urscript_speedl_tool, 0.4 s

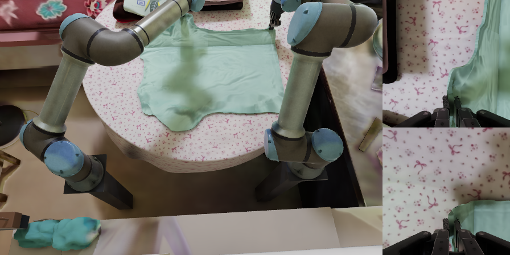R 399 1036 1029, 0 100 1, 4 1 -100, 9. L -51 992 1074, 2 99 12, 5 12 -99, 9. Camera 1122, -1 91 41, 100 1 0

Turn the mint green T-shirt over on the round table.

speedl(in_tool([-0.001, -0.015, 0.019, 0.00, 0.00, 0.00]), a=5) # right
rq_move(255) # right
speedl(in_tool([-0.002, -0.031, 0.050, 0.03, -0.02, 0.00]), a=5) # left
rq_move(255) # left
